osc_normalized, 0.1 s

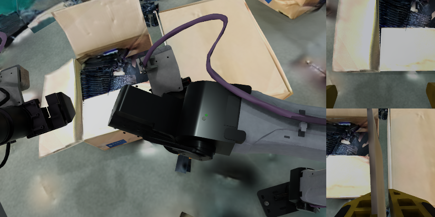R 261 5 295, 79 0 -61, 2 -100 3, 7. L 277 271 318, 50 -1 -87, 1 -100 1, 94. Camera 12 -3 720, 44 6 -90, -25 -95 -19

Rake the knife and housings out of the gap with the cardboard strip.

[0.001, 0.001, -0.002, 0.005, 0.001, -0.001, 0.99, 0.000, 0.000, 0.000, 0.000, 0.000, 0.000, -1.00]
